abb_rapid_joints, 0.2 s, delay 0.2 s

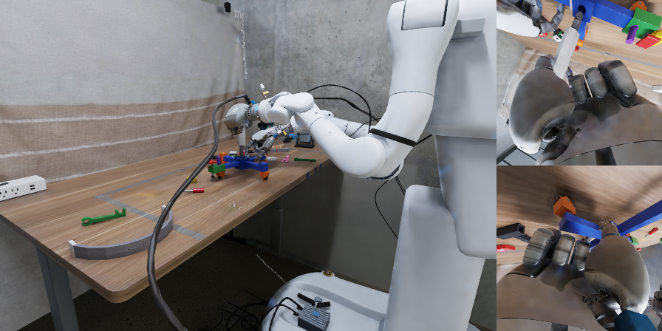R joints -59 -9 -15 -110 -60 -13 37, 547 -40 48, 10 44 -89, -98 21 0, 24, tips -48 -146 233, -46 -178 233, -20 -142 134, 1 -143 131, 21 -149 123. L joints 57 18 26 -128 42 43 -16, 563 19 190, 30 -64 -71, 90 44 -1, 27, tips -65 147 219, -65 185 220, -32 149 122, -11 151 120, 9 157 112. Camera -16 916 329, 50 -82 -27, -85 -52 0
T_ROB_R: MoveAbsJ [-59.1,-9.1,-14.6,-110.1,-59.8,-13.2,37.0], vmax, fine, tool0;
T_ROB_R: g_MoveTo 24.0;
T_ROB_R: Set_thumb [-47.9,-145.6,232.5];
T_ROB_R: Set_index [-46.3,-178.0,233.1];
T_ROB_R: Set_middle [-19.9,-142.3,134.2];
T_ROB_R: Set_ring [1.1,-142.9,130.8];
T_ROB_R: Set_little [20.9,-148.7,123.5];
T_ROB_L: MoveAbsJ [56.6,17.7,26.4,-127.5,41.7,42.6,-16.4], vmax, fine, tool0;
T_ROB_L: g_MoveTo 26.9;
T_ROB_L: Set_thumb [-64.9,147.2,218.5];
T_ROB_L: Set_index [-65.1,185.0,219.6];
T_ROB_L: Set_middle [-31.6,148.8,122.2];
T_ROB_L: Set_ring [-10.7,150.6,119.7];
T_ROB_L: Set_little [9.0,156.5,112.4];

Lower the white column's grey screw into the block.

T_ROB_R: g_MoveTo 0.0;
T_ROB_R: Set_thumb [-47.8,-145.2,232.7];
T_ROB_R: Set_index [-46.1,-177.5,233.0];
T_ROB_L: MoveAbsJ [57.6,17.6,26.2,-126.0,41.0,40.9,-14.6], vmax, fine, tool0;
T_ROB_L: g_MoveTo 0.0;
T_ROB_L: Set_index [-65.1,184.9,219.6];
